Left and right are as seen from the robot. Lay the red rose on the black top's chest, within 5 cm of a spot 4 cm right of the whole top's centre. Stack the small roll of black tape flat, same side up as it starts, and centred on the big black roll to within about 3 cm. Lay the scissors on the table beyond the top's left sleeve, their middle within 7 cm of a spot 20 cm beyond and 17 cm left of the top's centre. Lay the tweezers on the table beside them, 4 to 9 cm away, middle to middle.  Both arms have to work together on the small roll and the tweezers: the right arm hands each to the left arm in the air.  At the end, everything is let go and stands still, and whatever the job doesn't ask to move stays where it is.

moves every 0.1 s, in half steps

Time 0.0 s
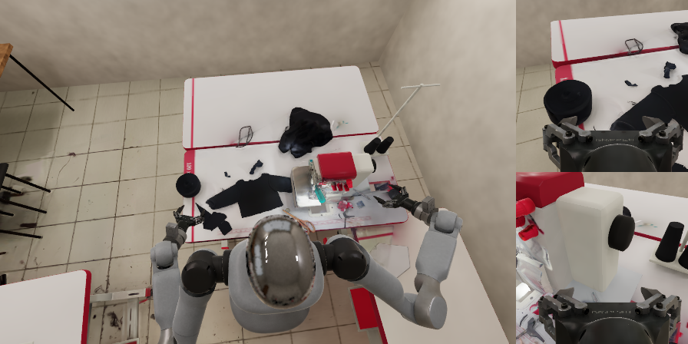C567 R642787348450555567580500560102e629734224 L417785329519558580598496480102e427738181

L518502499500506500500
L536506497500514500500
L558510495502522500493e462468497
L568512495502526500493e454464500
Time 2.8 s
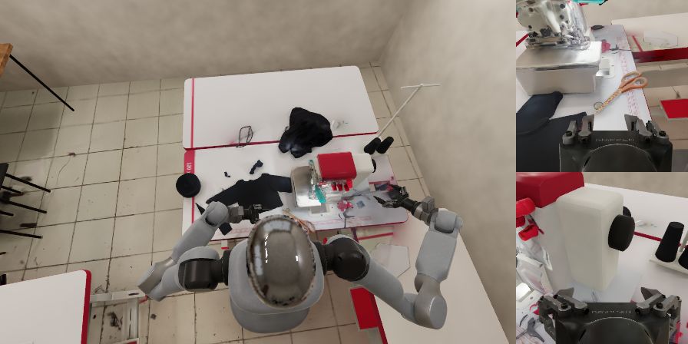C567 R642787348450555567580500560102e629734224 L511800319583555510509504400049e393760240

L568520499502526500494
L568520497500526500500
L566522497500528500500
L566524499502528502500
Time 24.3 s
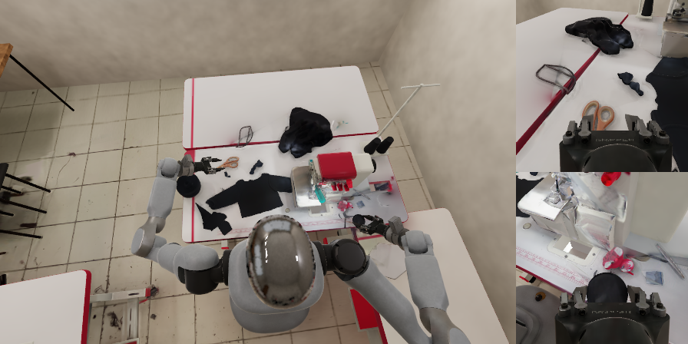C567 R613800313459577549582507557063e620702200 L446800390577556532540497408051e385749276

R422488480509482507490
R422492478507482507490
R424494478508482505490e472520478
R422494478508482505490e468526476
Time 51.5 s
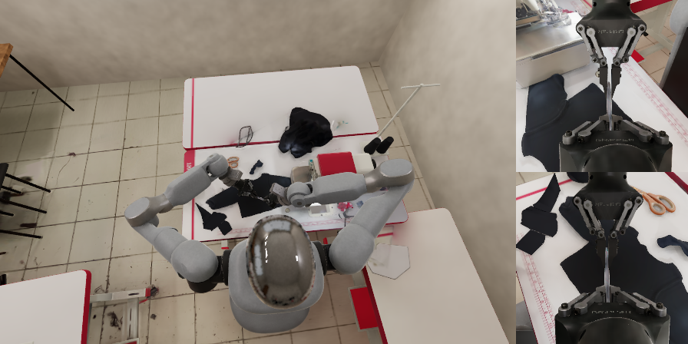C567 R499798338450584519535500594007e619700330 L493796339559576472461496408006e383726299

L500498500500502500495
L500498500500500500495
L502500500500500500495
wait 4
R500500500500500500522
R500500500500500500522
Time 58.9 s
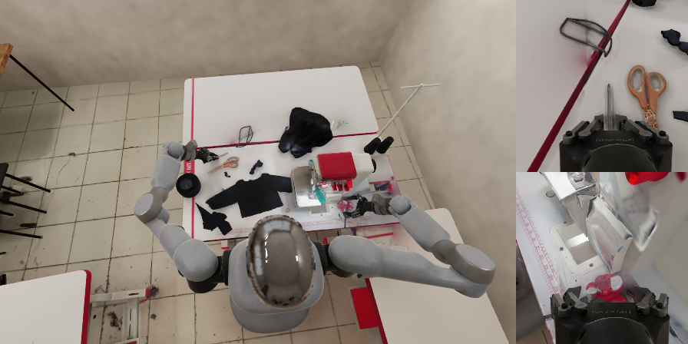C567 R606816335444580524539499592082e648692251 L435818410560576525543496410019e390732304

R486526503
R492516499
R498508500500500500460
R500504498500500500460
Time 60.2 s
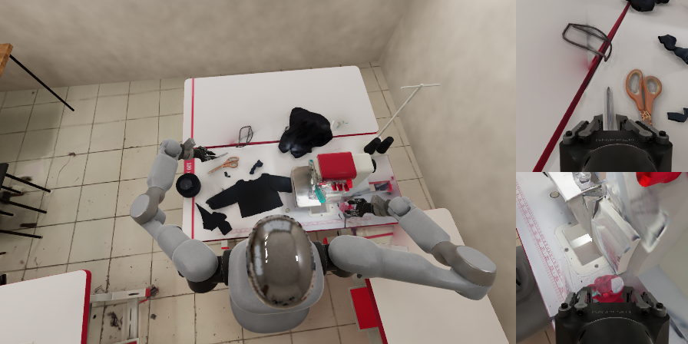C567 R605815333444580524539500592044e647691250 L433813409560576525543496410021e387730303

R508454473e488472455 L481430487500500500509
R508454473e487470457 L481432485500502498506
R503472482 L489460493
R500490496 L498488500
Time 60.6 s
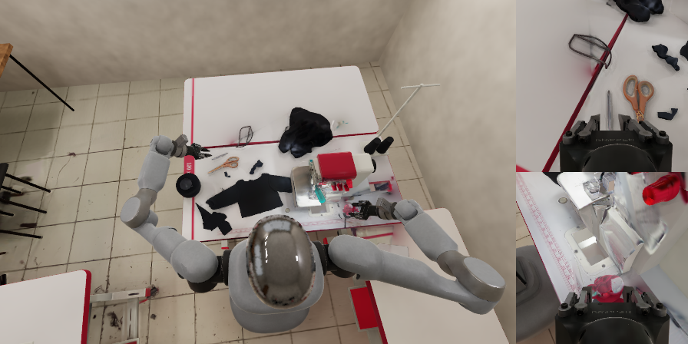C567 R606808328445580524539499592044e645687242 L428801407560576525543496410030e382725299

L508500499
L508500499
L506500500
L506500500
L506500500
L504500500
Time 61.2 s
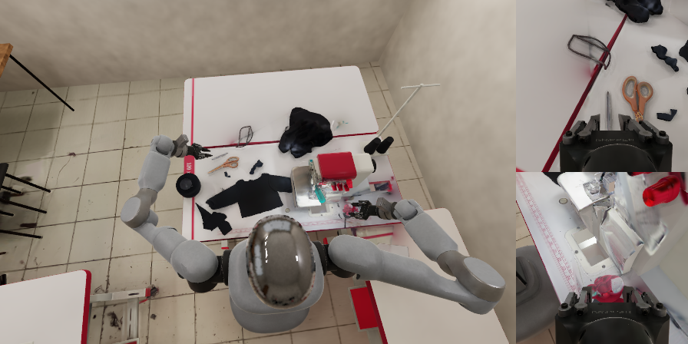C567 R606807328445580524539499592044e645687241 L429801407560576525543496410030e382725299

hold
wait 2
R489496487
R480490474500498502490
R465488461500498504490
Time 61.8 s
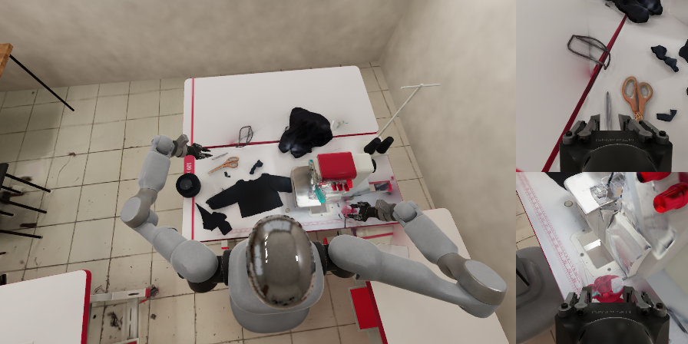C567 R603806325443579524538499592044e644686239 L429801407560576525543496410030e382725299

R454488454502498504490
R442488454502496506490
R439490459500496506490
R435492465500496506490e494478496
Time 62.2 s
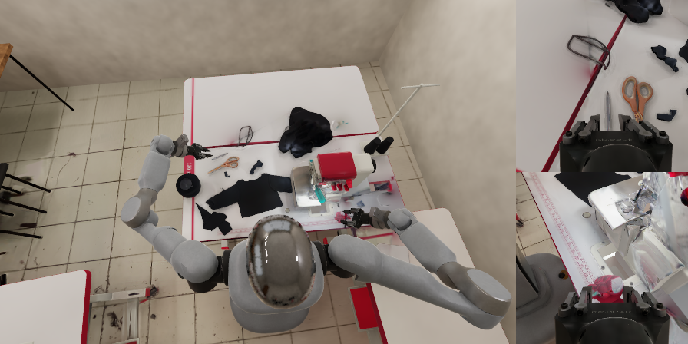C567 R592804317440576524536499593044e642682234 L429801407560576525543496410030e382725299

R433494467503498508490e496478502
R432494471503496508490
R433498471500496506490
R430498478501496508490
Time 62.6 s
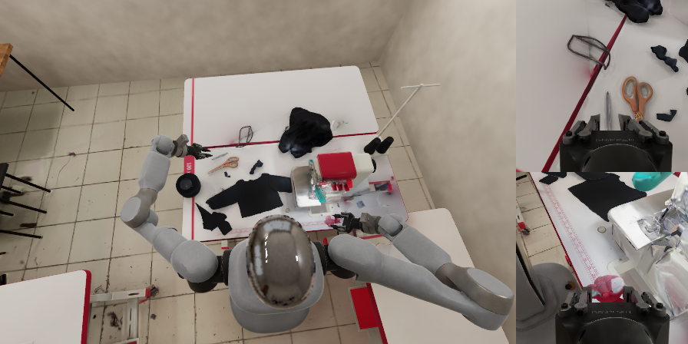C567 R579803312436573524534499594044e642680235 L429801407560576525543496410030e382725299

R428498478501496508490
R428500480503496508490
R428500480503496510490e511498533
R426500482501496510490e513502541
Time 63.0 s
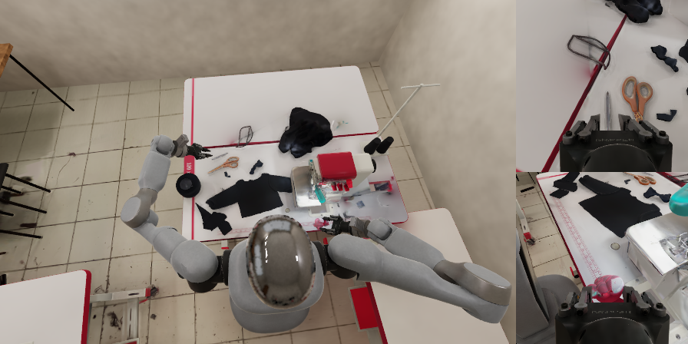C567 R566802309432569524532499595044e643680238 L429801407560576525543496410030e382725299

R426502484501496508490
R427502488500496506490
R427502490500498506490
R425500496500498506490
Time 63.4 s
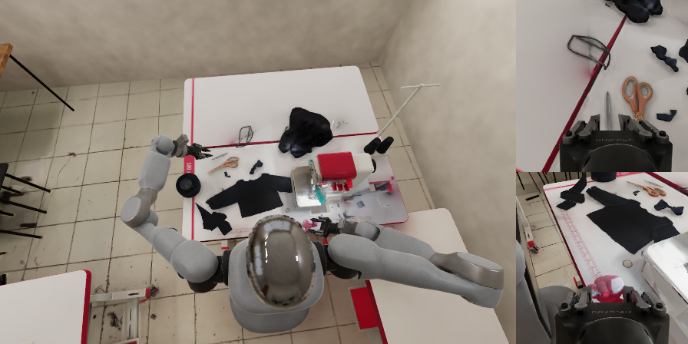C567 R552803308428566524530499595044e646683246 L429801407560576525543496410030e382725299

R426500498500498506490
R426500506
R429500510
R429500516500502502490
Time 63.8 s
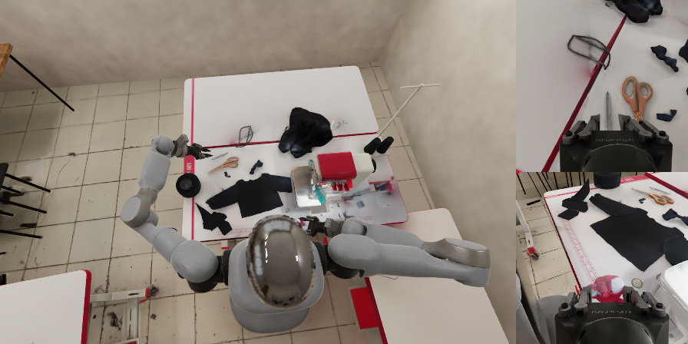C567 R536803310427564524530499595044e648692260 L429801407560576525543496410030e382725299

R429500520
R432500524500502500490
R434498529500504498490
R437498535500504496490
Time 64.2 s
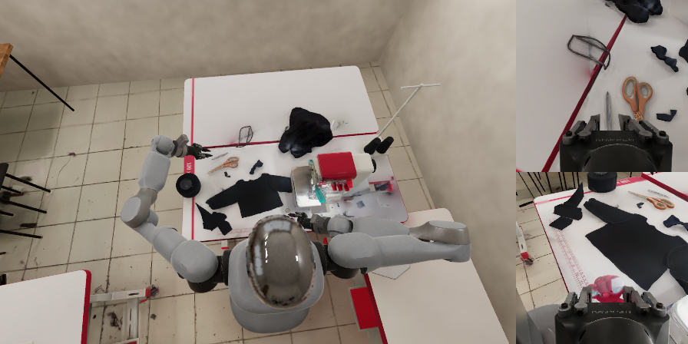C567 R523804315429565526534499594044e647702276 L429801407560576525543496410030e382725299

R439498541500504494490
R441498545500504494490e478560572
R444496549500504494490e471562567
R448498550497506492490
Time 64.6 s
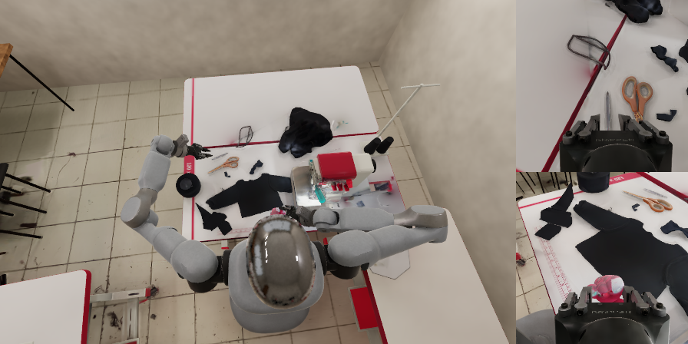C567 R512804324434570528538499593044e642713292 L429801407560576525543496410030e382725299

R450500554499506492490
R450498558499506492490
R452500558497506490490
R451500562497506492490
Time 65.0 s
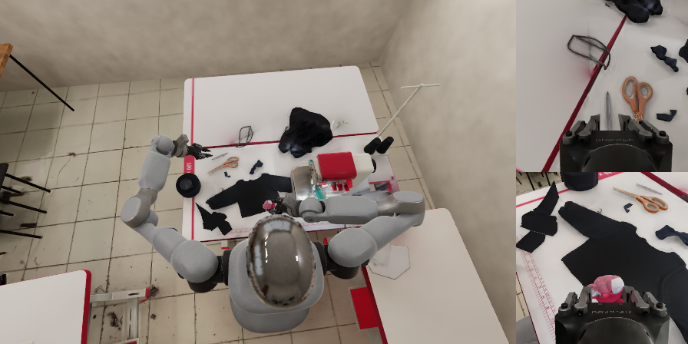C567 R503805334440575528542500591044e633722308 L429801407560576525543496410030e382725299

R451502562497506492490
R455508560499506492490e438506579
R453510560499504492490e434496579
R460524553497504492490
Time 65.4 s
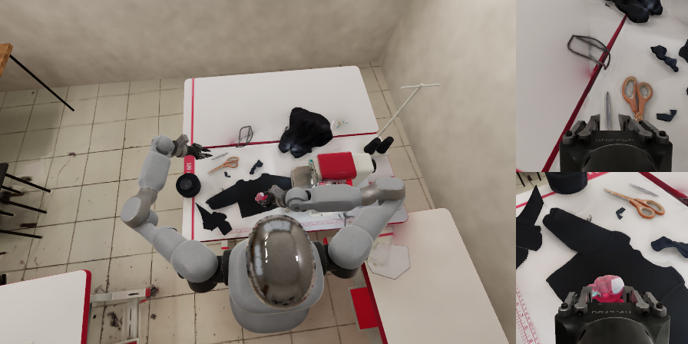C567 R493807345445579528545500589044e621725322 L429801407560576525543496410030e382725299

R462534551500504494490
R473548538e451500542
R482558526e461494535
R497548514
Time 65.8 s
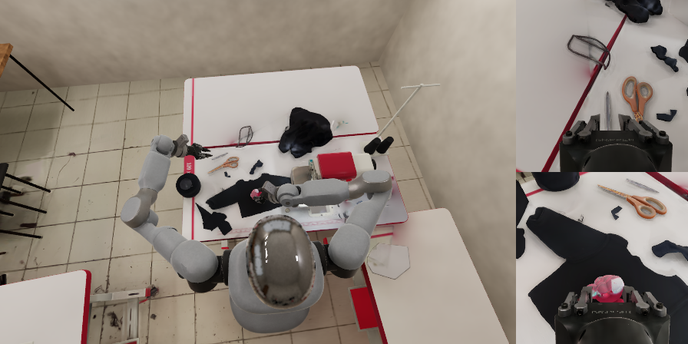C567 R487814351446579529547500588044e612726329 L429801407560576525543496410030e382725299

R503530508
R502512502500500500528e491486513
R502508500500500500528e493484513
R504502502500500498524
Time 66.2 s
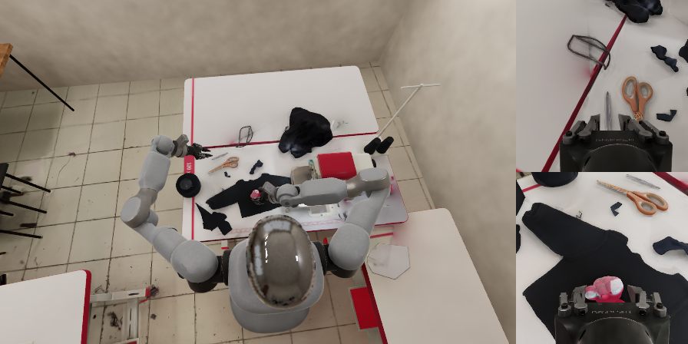C567 R487818351446579529547500588067e610724331 L429801407560576525543496410030e382725299

R502502502500500498507
hold
R502502502
R504502502
hold
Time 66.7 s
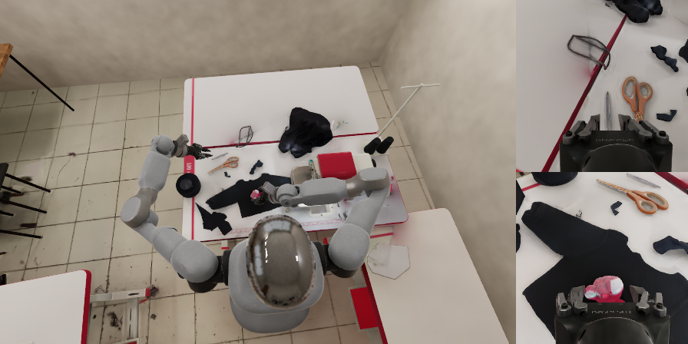C567 R487818351447580529547499588071e611724331 L429801407560576525543496410030e382725299

R508490497
R515478493
R521462486
R523452484e524448500
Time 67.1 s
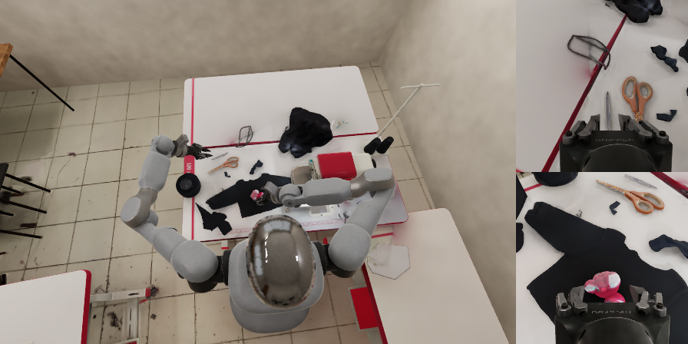C567 R491813350447580529547499588071e614721330 L429801407560576525543496410030e382725299

R521446486e522440502
R523446488
R523446486
R521446484
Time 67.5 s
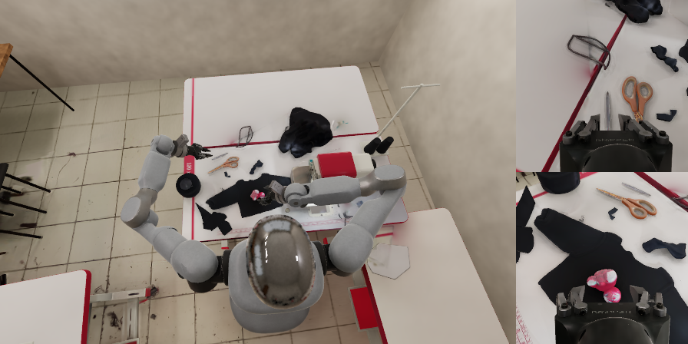C567 R495804347447580529547499588071e618712329 L429801407560576525543496410030e382725299

R517444487e521446490
R519444486e519440490
R513466493
R504488496
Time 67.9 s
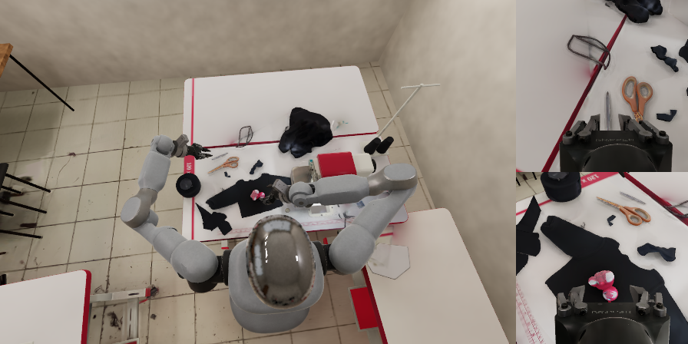C567 R498794346447580529547499588071e622703327 L429801407560576525543496410030e382725299

R500500496
hold
hold
hold
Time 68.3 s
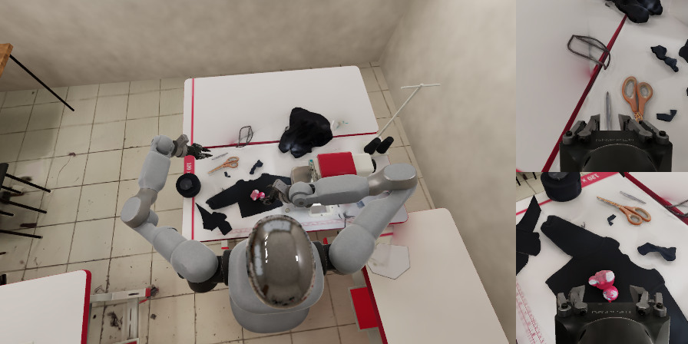C567 R499794346447580529547499588071e622703327 L429801407560576525543496410030e382725299

hold
hold
hold
hold
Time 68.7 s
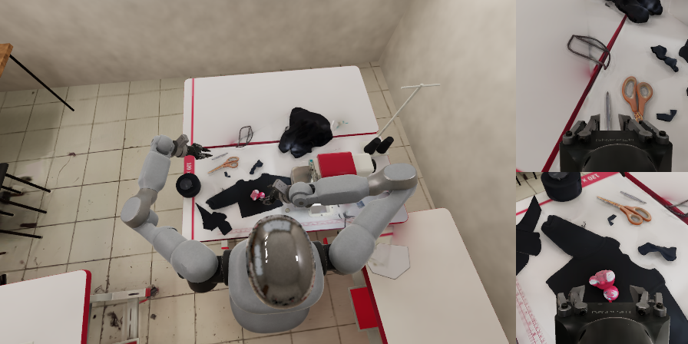C567 R498794345447580529547499588071e622703327 L429801407560576525543496410030e382725299

hold
hold
hold
hold
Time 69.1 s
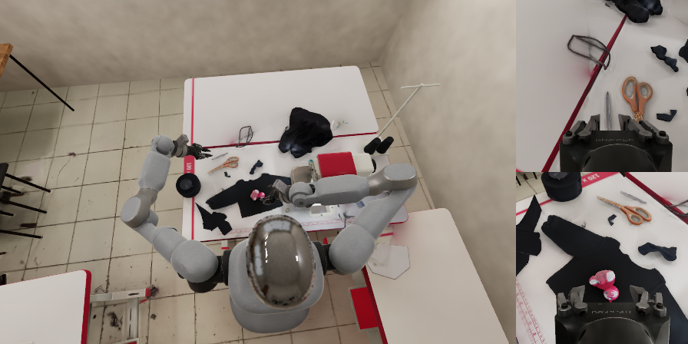C567 R498794345447580529547499588071e622703327 L429801407560576525543496410030e382725299

done
